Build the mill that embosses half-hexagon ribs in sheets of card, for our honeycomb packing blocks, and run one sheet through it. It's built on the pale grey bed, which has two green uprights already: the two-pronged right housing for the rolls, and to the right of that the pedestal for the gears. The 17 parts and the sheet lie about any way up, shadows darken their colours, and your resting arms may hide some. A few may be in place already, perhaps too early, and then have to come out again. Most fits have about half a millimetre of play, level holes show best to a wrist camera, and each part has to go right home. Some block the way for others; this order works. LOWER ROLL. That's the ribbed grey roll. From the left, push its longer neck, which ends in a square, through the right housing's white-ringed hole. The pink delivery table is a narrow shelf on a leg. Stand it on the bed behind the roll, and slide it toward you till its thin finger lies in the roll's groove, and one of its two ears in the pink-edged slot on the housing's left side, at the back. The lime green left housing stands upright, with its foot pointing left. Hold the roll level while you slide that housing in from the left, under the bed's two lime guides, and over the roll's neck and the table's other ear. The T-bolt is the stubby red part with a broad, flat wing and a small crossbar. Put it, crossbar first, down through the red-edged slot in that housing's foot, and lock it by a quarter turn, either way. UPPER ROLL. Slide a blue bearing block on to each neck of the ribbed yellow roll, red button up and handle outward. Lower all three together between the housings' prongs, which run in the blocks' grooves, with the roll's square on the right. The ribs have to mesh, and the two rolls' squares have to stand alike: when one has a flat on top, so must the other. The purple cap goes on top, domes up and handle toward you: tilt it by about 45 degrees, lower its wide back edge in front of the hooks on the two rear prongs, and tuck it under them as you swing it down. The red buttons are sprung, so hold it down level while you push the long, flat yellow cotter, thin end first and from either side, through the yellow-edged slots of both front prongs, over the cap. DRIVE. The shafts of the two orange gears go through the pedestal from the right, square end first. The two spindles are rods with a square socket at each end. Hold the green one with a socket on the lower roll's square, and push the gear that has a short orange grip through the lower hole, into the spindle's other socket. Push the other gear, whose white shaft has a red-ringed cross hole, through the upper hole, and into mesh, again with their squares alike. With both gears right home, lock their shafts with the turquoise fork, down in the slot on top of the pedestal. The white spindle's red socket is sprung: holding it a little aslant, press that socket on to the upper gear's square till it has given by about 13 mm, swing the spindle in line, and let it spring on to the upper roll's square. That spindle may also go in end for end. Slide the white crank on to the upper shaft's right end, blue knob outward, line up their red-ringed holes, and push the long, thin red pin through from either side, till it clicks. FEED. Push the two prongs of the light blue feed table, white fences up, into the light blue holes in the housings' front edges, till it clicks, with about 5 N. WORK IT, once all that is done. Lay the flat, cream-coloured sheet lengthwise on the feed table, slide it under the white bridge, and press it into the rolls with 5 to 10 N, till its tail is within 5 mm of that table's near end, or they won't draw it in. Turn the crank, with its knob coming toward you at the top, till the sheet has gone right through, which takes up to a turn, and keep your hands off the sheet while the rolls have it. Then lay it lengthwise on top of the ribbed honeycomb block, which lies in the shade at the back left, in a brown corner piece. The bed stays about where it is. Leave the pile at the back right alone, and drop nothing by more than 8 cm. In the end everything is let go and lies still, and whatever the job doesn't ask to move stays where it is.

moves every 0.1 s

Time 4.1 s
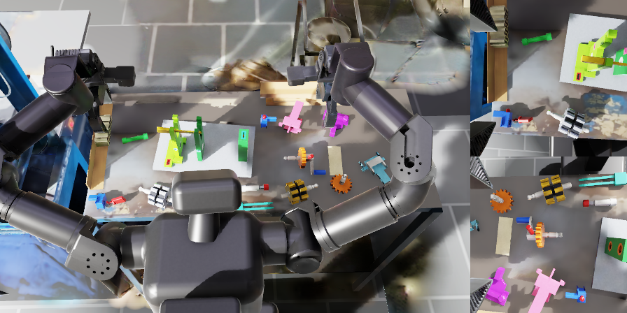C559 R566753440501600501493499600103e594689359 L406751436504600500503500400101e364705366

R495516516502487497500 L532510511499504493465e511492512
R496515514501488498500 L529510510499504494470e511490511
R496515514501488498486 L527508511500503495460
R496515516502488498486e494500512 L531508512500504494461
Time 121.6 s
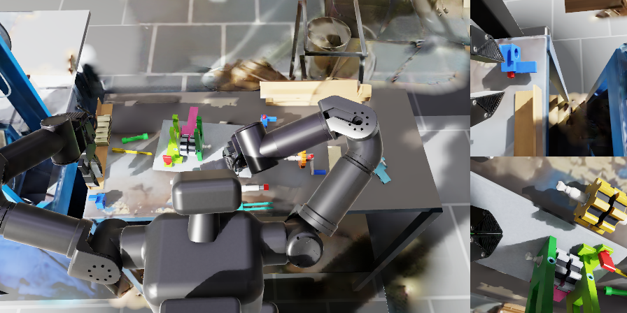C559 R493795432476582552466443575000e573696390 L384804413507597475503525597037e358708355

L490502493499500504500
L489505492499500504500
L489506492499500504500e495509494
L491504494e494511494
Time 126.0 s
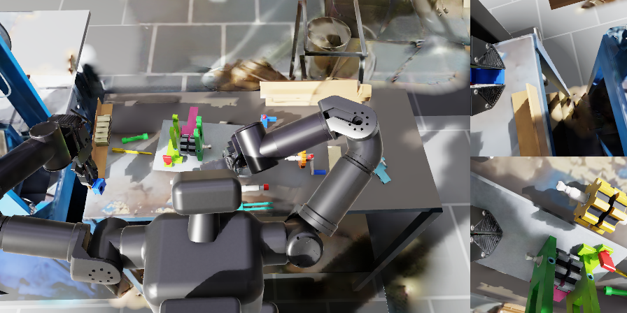C559 R493795432476582552466443575000e573696390 L382802413509597478523519595019e353717348

L508472526506509485490
L510473522506508484490
L513473520505508484490e500506505
L518475513505506483490
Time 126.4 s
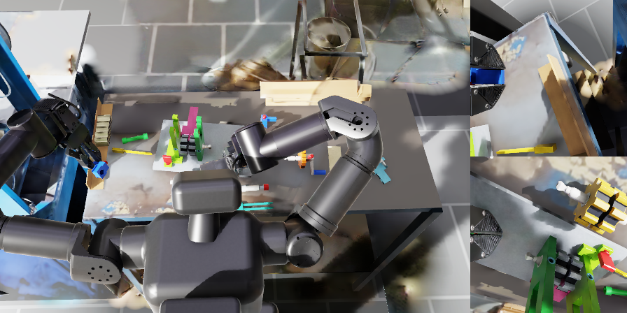C559 R493795432476582552466443575000e573696390 L388790422529594484538504592019e353719349

L522477507504503482490
L527480499504502481490
L528481496504501481490
R497498498497502502500 L531483491505499481490
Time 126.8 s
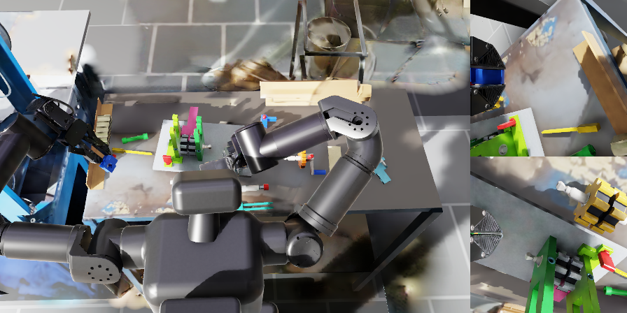C559 R493795432476582551467443575000e574696390 L399782421553584487539489591019e351727345

R494495496494505504500 L531483488505497481490
R488490496492508508500 L533483487505495480490
R484488495490510510500 L533483488506494480490
R483487495489511511514 L532485486505492482490e505541469
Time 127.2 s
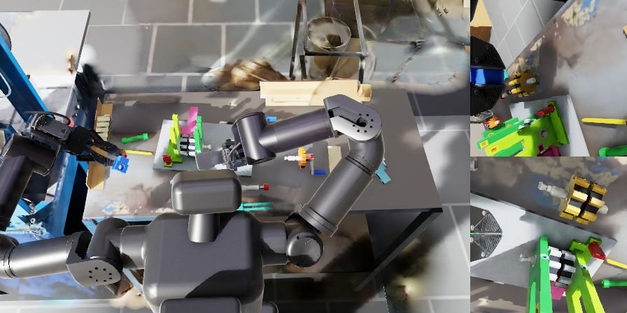C559 R489792429473586543482452586001e575697390 L412775417574568498528473592019e351748335

R483487495489511511510 L532487485504490483490e507532465
R484487495489511511518 L530491483503489485490
R484487494489511511512 L531491483503487485490
R485487495489511510518 L531487484504485486490e517525456
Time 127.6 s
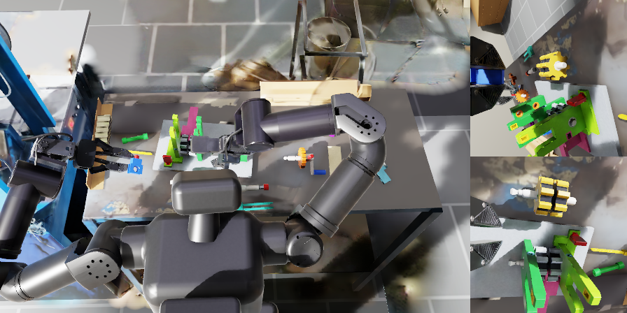C559 R482787425466588533503466594019e576698389 L425769411585550515504464593019e356761321

R485488495489511510513 L531487484504485488490e518517454
R484488495489512511519 L530493484502484492490
R485488495489512511514 L532494487503483492490
R485488495489511510520 L531502496505482495490
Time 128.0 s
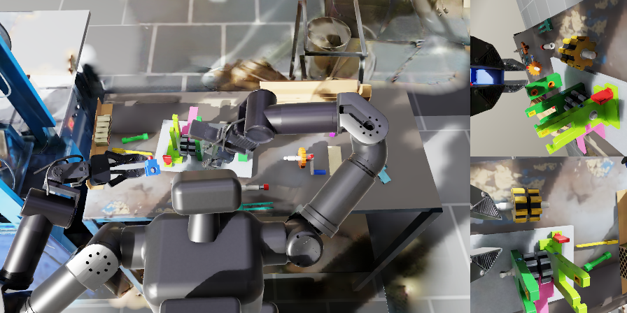C559 R476783422458587524522484596039e577699389 L437765408584538539477459588019e364768305

R485488495489511510514 L528511504504481499490e515498469
R485488494489511510516 L517520513504482501490e505487477
R486489495489511510510 L507529517503483503490
R485489495489511510506 L502531518502485506490
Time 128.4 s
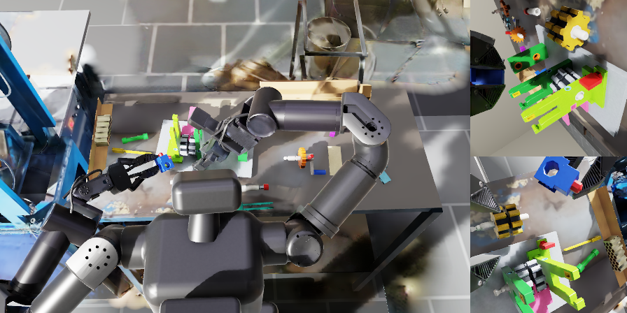C559 R470778419449584517538504592056e579700389 L441773415568536563456451575019e366765298

R485489494489512510500 L503529517502488510490
R486490494489512510500 L504521513502492509490e479479520
R486491493489511510500 L505514507502495506490e478472520
R486492492488511510500 L503509502500498503490
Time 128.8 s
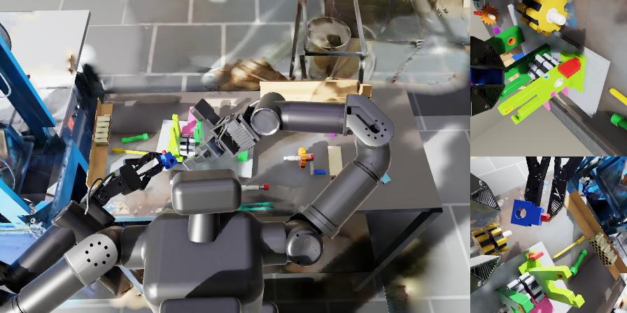C559 R464773416439578514551525582057e581703389 L442780421556539573452444567019e360758303

R485492492488510510500 L503507497e496494504
R491497496493506506500 Le501502499
R492500497496504503500
R490500496497503503500
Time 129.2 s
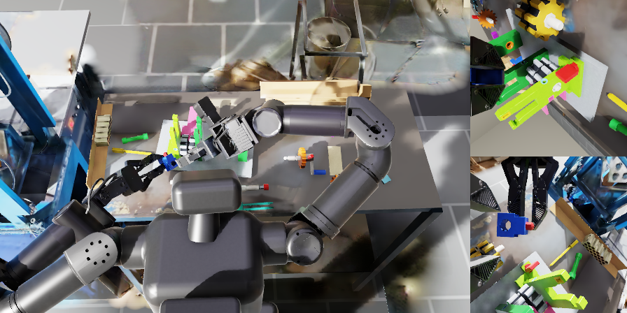C559 R459771415434574513556537574057e582705389 L442781420556541572452445568019e359756304

R489501495497502502500
R490501495497502502500
R493500497
R495503498
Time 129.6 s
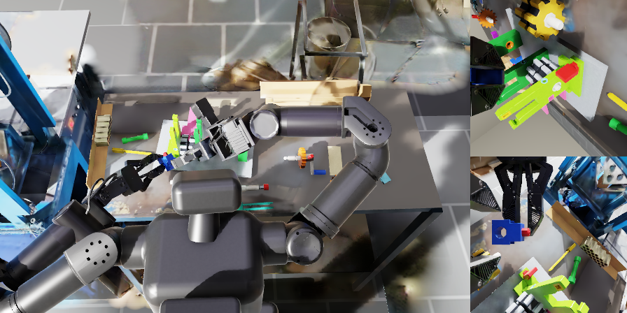C559 R456771414432572512556541572057e581706390 L442781420556541572452444568019e359756304

R494505499 Le497493501
R494506500 Le497492501
R495506501
R497504501
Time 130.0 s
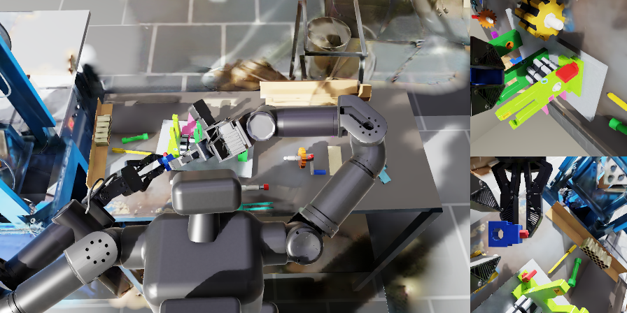C559 R454773413432572512556541572057e580707392 L442781420556541572453444568019e358755305

R499502501
hold
hold
hold
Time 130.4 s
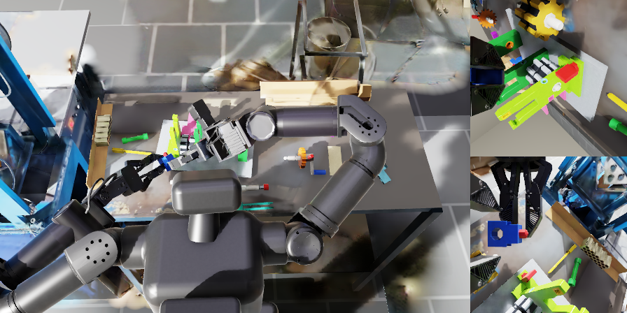C559 R454773414432572512556541572057e579707392 L442781420556541572452445568019e358754305

hold
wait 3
R498503500
R496506500
R493509500
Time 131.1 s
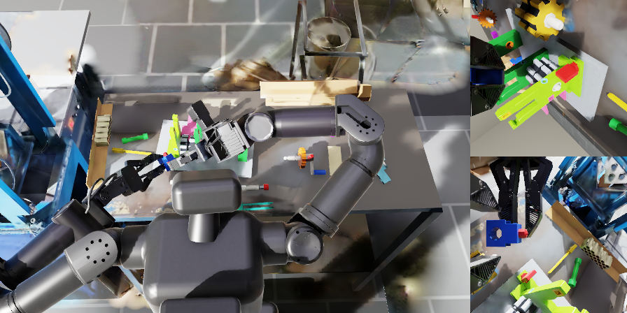C559 R453775414432572512556541572057e578707393 L442781420556541572452445568019e358754305

R491510501
R494508500
R495507500
R495506501
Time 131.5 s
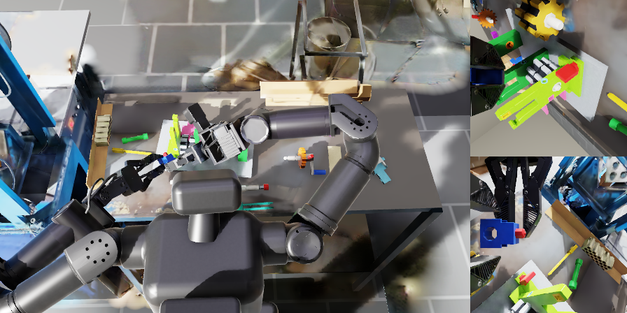C559 R450778414432572512556541572057e576708395 L442781420556541572452445568019e358754305

R494506501
R495505501
R495505501
R495505501
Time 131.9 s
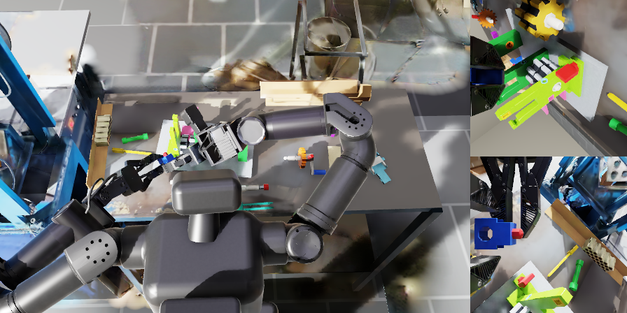C559 R448780414432572512556541572057e574709397 L442781420556541572452445568019e358754305

R496504501
R499502500500500500467
R500501500500500500467
R500500500500500500474
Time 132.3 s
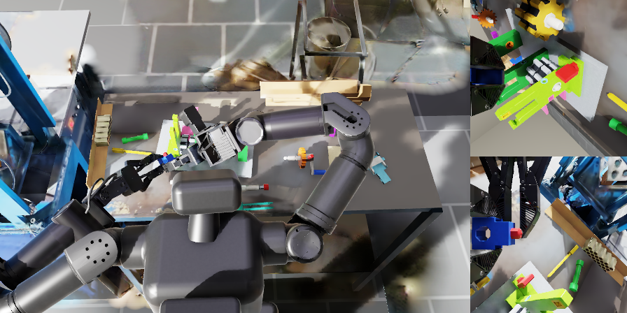C559 R447781414432573512556541572038e573710397 L442781420556541572452445568019e358754305

R500500500500500500487
R500500500500500500487
R500500500500500500487
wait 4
L500500500500500500520
L500500500500500500520
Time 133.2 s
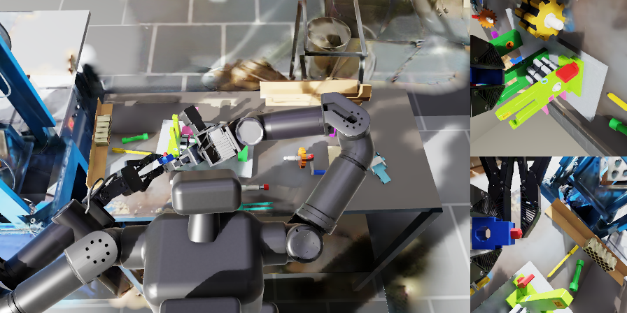C559 R448781415432573512556541572038e573710397 L442781420556541572452445568027e358754305

L500500500500500500517
L500500500500500500506
hold
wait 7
L495496493
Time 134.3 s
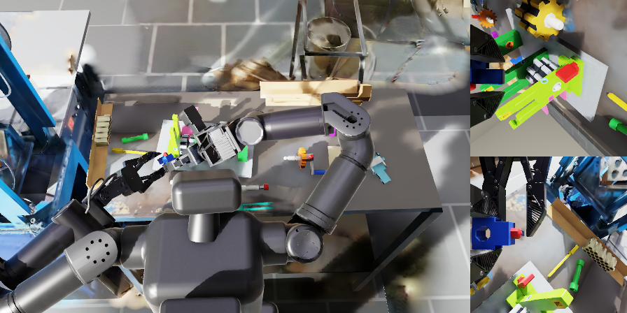C559 R448781415432573512556541572038e573710397 L442780420557540572453444568037e359753303

L489492486
L481493478497500499500e518472455
L479492473495500497500
L481492481497499497500
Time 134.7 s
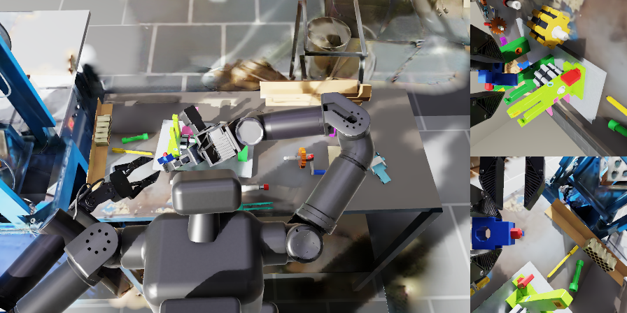C559 R447781414432573512556541572038e573710397 L437775412559540570452448571037e365745289

R500500501504499501490 L486493489494499493500
R500501501508498503490 L490493491490501487500e504490493
R501502499513496504490 L490489494489501486500e499487499
R501503499516495505490 L489493493487501486500
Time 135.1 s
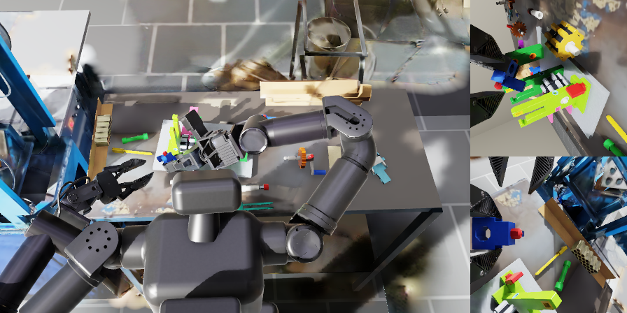C559 R447780416428567520551531580038e575712397 L434772408568538563446468578037e368742285

R500503498516494505490 L493491495488502486500
R501504498515494505490 L494489496488502486500
R501504499516495505490 L496487498489503486500e490489511
R502504499516495505490 L497486500489503486500e489487513
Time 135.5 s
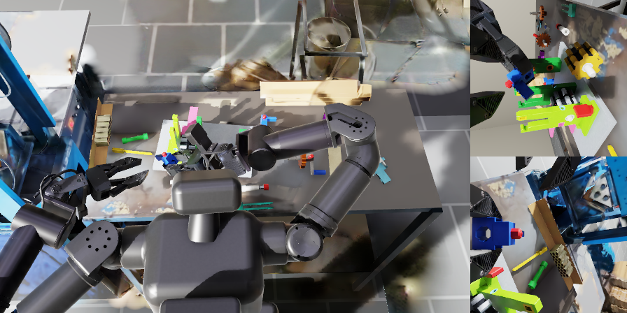C559 R447780417422554530542511590038e579717396 L432766406578532554444494583037e365740288

R502505498515495505490 L498489500488503486500
R502505500516495505490 L499488501488503486500
R501505499516495505490 L498489504488503486500
R501505499515495505490 L498490507488503486500
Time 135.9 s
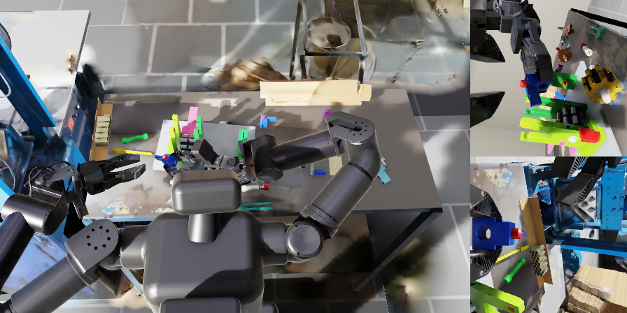C559 R446781417415539535534490593038e582725395 L432761407586523546449520584037e360738295

R502506499515495505490 L497496510487503486500
R502506501516495505490 L497501511488503485500
R502506502516495505490 L498508509487503485500
R502506503516496505490 L498513507487503485500e490494524
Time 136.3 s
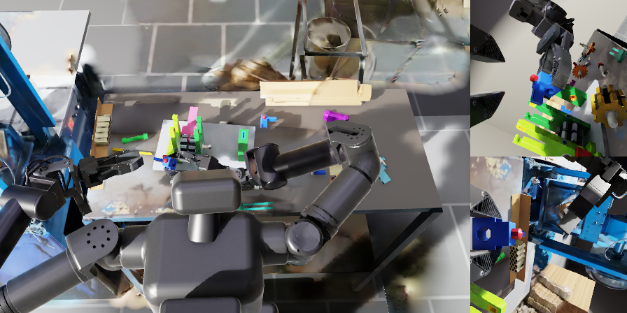C559 R446781417409523536528468591038e584731395 L430760411591511540459544580037e355737304

R502506503512497504490 L499515504487503485500e491494523
R502506502509497503490 L500518502486503485500
R501503502505499501490 L500518501487503485500
R501504501 L500517501487503485500
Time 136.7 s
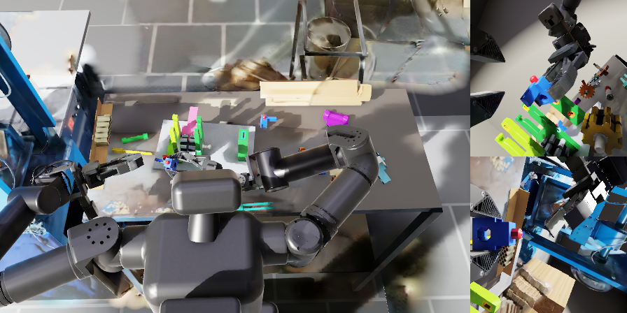C559 R447782418408516535526459587038e584735395 L430766412593497536475565571037e352736313

L501517500487503484500
L501517499487503484500
L501518499487503485500
L501517499487503485500
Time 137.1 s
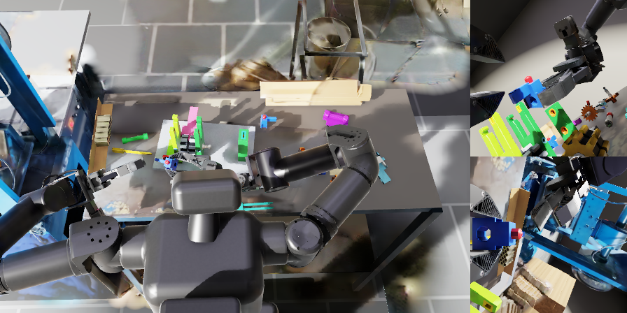C559 R447782418408516535526459587038e584735395 L430771413592482534494580559037e351738322

L501517499487503485500
L502518499487503485500
L502517499487503485500
L503517499487504485500
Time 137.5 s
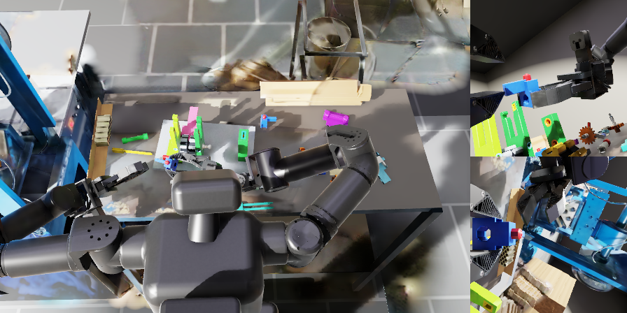C559 R447782418408516535526459587038e584735395 L430776413588468535515588544037e350740332

L506515500489503488500
L509513501492503491500
L508509501494502493500
L505506500496501496500
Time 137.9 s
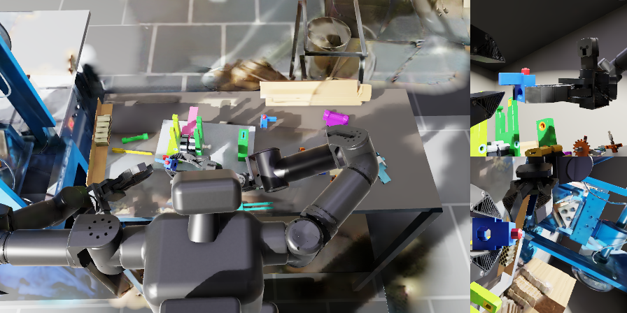C559 R447782418408516535526459587038e584735395 L433780414584461537527590534037e351743341

L504502500
L505499501
L507497502
L507497502
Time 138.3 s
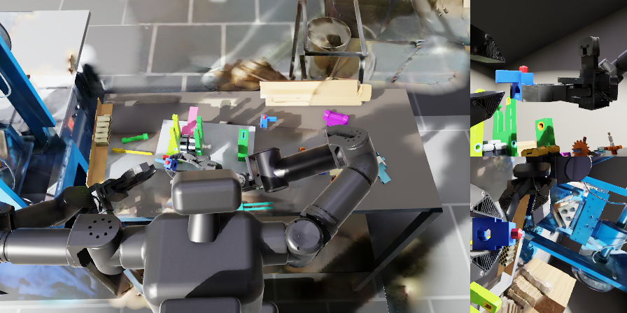C559 R447782418408516535526459587038e584735395 L434780414584461537528590533037e351743342

L504497501
L502498500
hold
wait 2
L503498502
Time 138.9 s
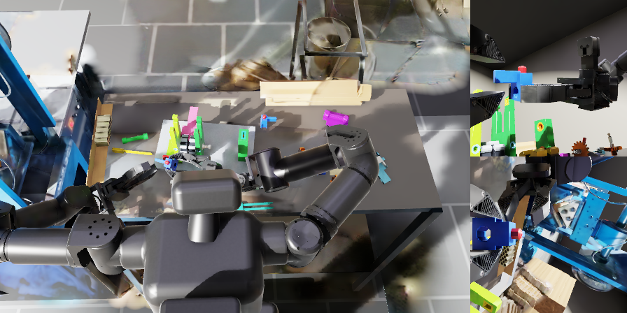C559 R447782418408516535526459587038e584735395 L435780415584461537528590533037e351743342

L506496503
L510494504501500501500
L511493504
L508494503
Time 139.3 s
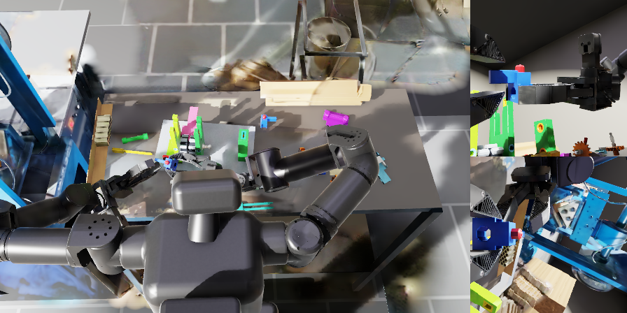C559 R447782418408516535526459587038e584735395 L439778416584461537527590534037e351743343

L507496503
L507497503
L507496502
L507496502
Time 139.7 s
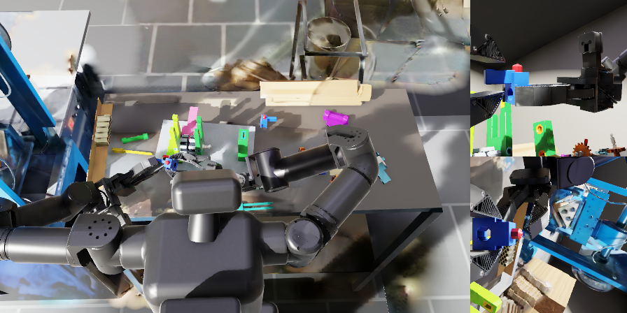C559 R447782418408516535526459587038e584735395 L441777417584461537527590534037e351743344

L507496503
L507496503
L505497502
L503498500500501500469
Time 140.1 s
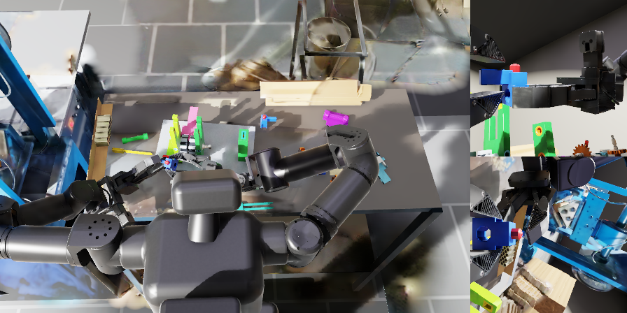C559 R447782418408516535526459587038e584735395 L443776418585461537527590534034e351743345

L501499500500500501469
L500500500500500500478
L500499500501500500488
L500500500501500500488
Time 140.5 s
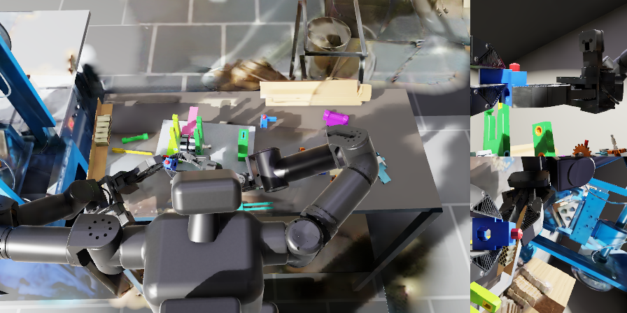C559 R447782418408516535527459587038e584735395 L444776418585462537526590534019e351743345

L500500500500500500488
hold
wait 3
R501500500500500500521
R501500500500500500521
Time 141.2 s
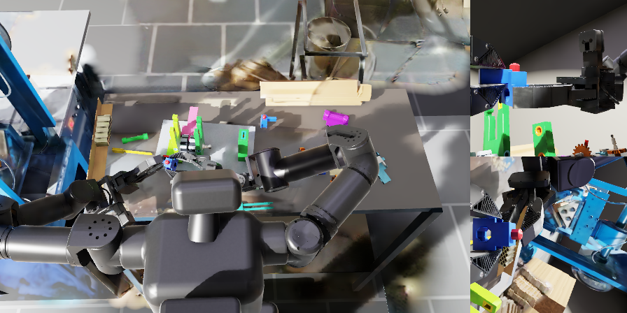C559 R447782418408516535526459587045e584735395 L444776418585462537526590534019e351743345

R500500500500500500517
R500499501500500500506
hold
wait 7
L496492498499500501490
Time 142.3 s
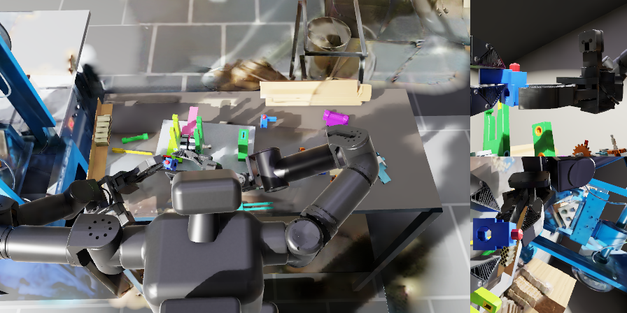C559 R447782418408516535526459587056e584735395 L444776418585462537526591533019e351743343

L493484497498500502490
L488472497498498503490
L485466496498497503490
L484464496499497503490
